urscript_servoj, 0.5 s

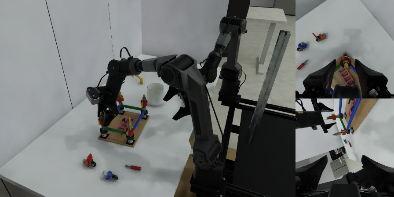R joints 75 104 -52 18 -27 88, 173 154 135, 40 84 -36, -34 -23 -91, 99. L joints -15 107 -84 23 62 -78, 410 278 95, 23 29 -93, 81 -59 1, 55. Camera -31 842 643, 34 -77 -55, -91 -41 0
servoj([1.3047, 1.8110, -0.9064, 0.3220, -0.4637, 1.5291]) # right
rq_move(2) # right
servoj([-0.2608, 1.8715, -1.4593, 0.4060, 1.0853, -1.3609]) # left
rq_move(115) # left

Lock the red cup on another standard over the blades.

rq_move(0) # right
servoj([-0.2926, 1.8737, -1.4388, 0.5081, 1.0745, -1.4427]) # left
rq_move(111) # left
